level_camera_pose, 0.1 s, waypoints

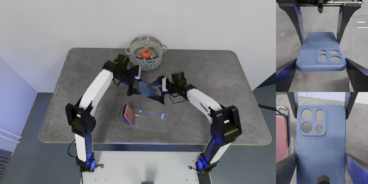R 74 759 463, -90 42 12, 8 -11 99, 71. L 17 715 463, 64 77 3, -8 10 -99, 71. Camera 925, 1 86 52, 100 -1 0
R519690366410542512508489599071 L504679366564577503492510401071

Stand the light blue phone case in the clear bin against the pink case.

R519690366410542513509489599031 L504679366565576502492510401030
